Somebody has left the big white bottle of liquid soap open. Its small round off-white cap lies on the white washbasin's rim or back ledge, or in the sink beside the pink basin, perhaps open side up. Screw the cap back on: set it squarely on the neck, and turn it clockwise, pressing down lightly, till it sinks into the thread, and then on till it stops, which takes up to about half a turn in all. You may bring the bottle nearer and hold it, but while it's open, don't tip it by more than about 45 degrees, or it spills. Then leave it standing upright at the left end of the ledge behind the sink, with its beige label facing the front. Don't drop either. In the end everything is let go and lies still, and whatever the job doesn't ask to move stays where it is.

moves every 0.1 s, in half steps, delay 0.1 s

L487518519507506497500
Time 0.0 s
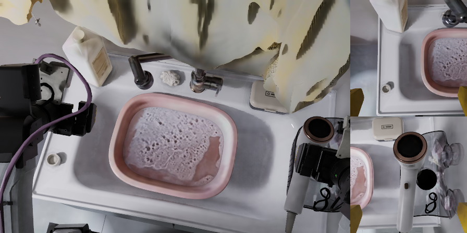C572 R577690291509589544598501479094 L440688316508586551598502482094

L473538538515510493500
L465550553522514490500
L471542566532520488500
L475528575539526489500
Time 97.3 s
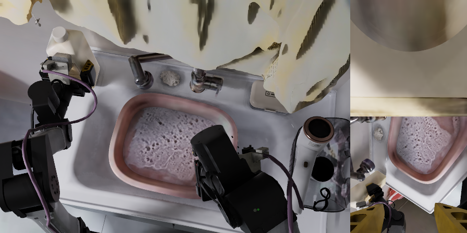C572 R511692290475586544513548413049 L429737369514521597599497486080

L520478524512510501490
L521476523512512501490
L522470521512512503490
L523466516514514502490
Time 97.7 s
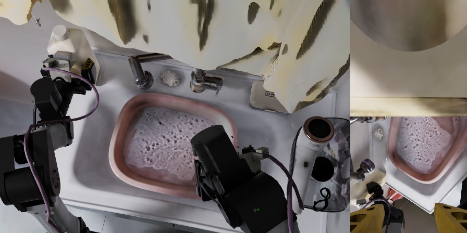C572 R511692290475586544513548413049 L428740371512522597599497488080

L523466512514514502490
L523466512513514501490
L522468510512514501490
L524466509512516501490
L524466509512514501490
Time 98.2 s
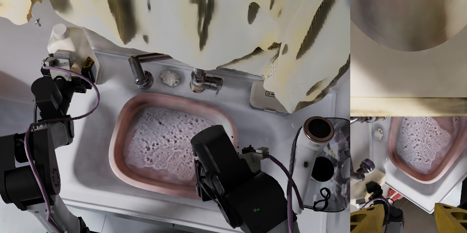C572 R511692290475586544513548413049 L428739372512522597599498488080

L522474505510514502490
L518482501507510501490
L511486500507508501490
L502488499505504502490
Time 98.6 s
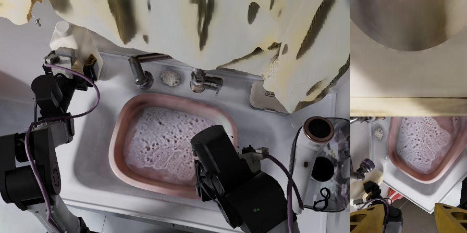C572 R511692290475586544513548413049 L431737373517519597598497483080

L498490501
L494490501
L494492501
L494492501
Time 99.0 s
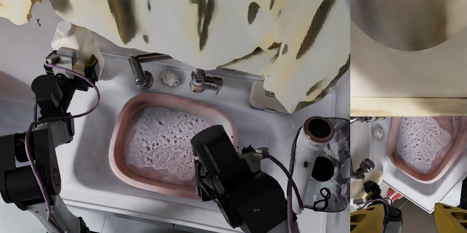C572 R511692290475586544513548413049 L432736373519518596598498481080

L496492502
L498492501
L498492501
L498492501
L498492501
L498492501
L498492501
L498504501
L497516499
L497516499
L497530497
L496538495
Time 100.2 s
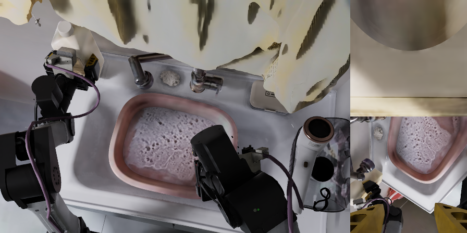C572 R511692290475586544513548413049 L432736374519516597598499481080

L498538495
L498538496
L500534500
L500526500
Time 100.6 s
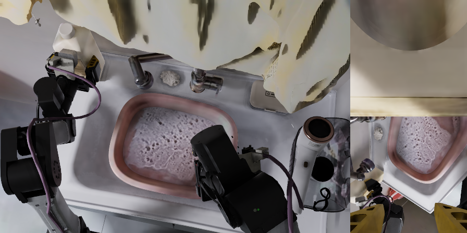C572 R511692290475586544513548413049 L432740374519516597598499481080

L500524504
L500520509
L500516509
L497512508
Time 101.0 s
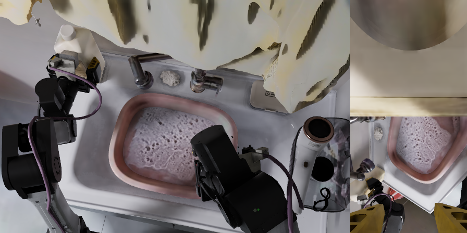C572 R511692290475586544513548413049 L432742375519517597598499481080

L497512503
L498512501
L498512501
L498512501
L498512501
L498512501
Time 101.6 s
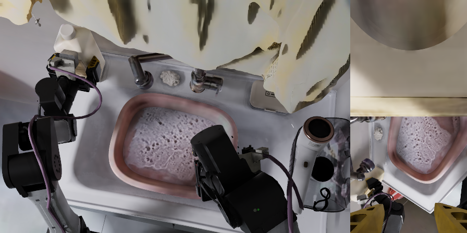C572 R511692290475586544513548413049 L431742375519516597598499481080

L500512500
L500512500
L501512497
L501512497
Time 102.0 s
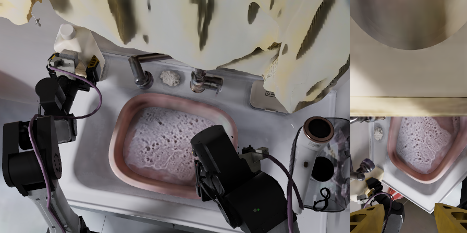C572 R511692290475586544513548413049 L431742375519515597598499481080

L501512497
L501510497
L501510497496498500515
L501510497496498500515
L501510497496498500514
L501542488483500497500
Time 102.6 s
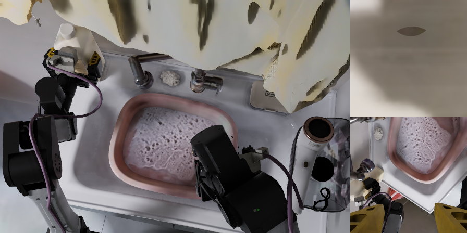C572 R511692290475586544513548413049 L431736377518507598598503482093

L502568484472500495500
L503570483471500494500
L497568460471500494500
L492558438473500495500
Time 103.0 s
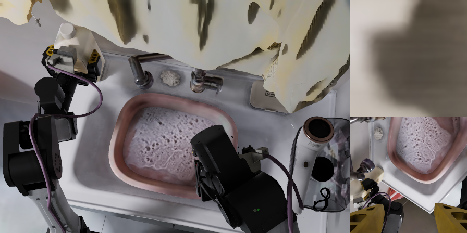C572 R511692290475586544513548413049 L431736377518506598598503482093

L487540427479500496500
L482512427488502497500
L482498431487502499500
L487496431481504502500
